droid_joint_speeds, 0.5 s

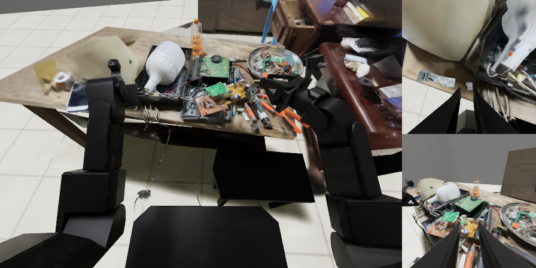R joints -8 19 0 -103 -36 28 32, 582 -165 156, 79 60 -11, 60 -80 -7, 29. L joints 17 -8 0 98 3 10 -82, 593 269 46, 53 10 -84, 17 -98 -1, 21. Torso joints 200. Base. Camera 218 24 475, 50 0 -86, 0 -100 0

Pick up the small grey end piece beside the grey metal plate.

[0.00, 0.00, 0.00, 0.00, 0.00, 0.00, 0.00, 0.70, 0.02, 0.02, 0.00, -0.04, -0.01, 0.00, 0.00, 0.78, 0.000, 0.000, 0.000, 0.000]
